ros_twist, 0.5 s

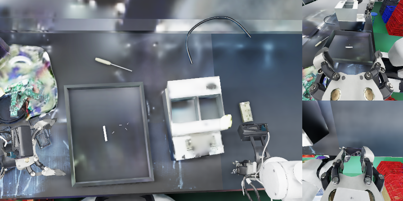R 271 -348 56, 13 0 -99, 3 -100 0, 48. L 339 153 132, 17 -95 -26, -98 -18 0, 120. Camera 285 3 958, 20 -9 -98, -4 -100 9

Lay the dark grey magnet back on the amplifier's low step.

right_twist: {linear: {x: 0.086, y: 0.027, z: 0.131}, angular: {x: 0.00, y: 0.07, z: 0.16}}
right_gripper: {position: 0.037}
left_twist: {linear: {x: 0.000, y: 0.000, z: 0.000}, angular: {x: 0.00, y: 0.00, z: 0.00}}
left_gripper: {position: 0.120}
